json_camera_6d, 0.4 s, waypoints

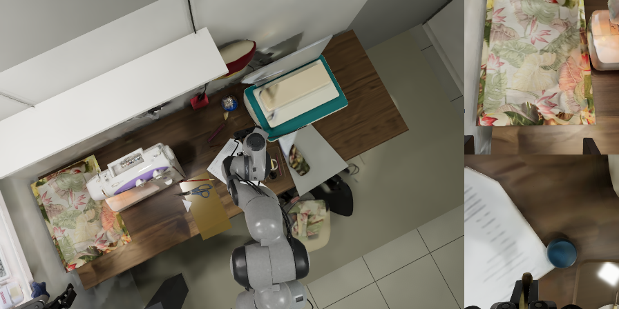R 85 -1 1430, 1 12 99, 96 -28 3, 8. L -606 477 1058, -18 -31 94, 91 -40 4, 88. Camera 1489, 0 -11 -99
{"right": {"position": [0.085, -0.001, 1.430], "rotation": [-0.280, -0.953, 0.119, 0.960, -0.279, 0.029], "gripper": 0.008}, "left": {"position": [-0.606, 0.477, 1.058], "rotation": [-0.365, -0.862, -0.351, 0.914, -0.404, 0.041], "gripper": 0.088}}

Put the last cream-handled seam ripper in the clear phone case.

{"right": {"position": [0.140, 0.038, 1.426], "rotation": [-0.226, -0.968, 0.111, 0.974, -0.225, 0.026], "gripper": 0.000}, "left": {"position": [-0.606, 0.477, 1.058], "rotation": [-0.365, -0.862, -0.351, 0.914, -0.404, 0.041], "gripper": 0.088}}
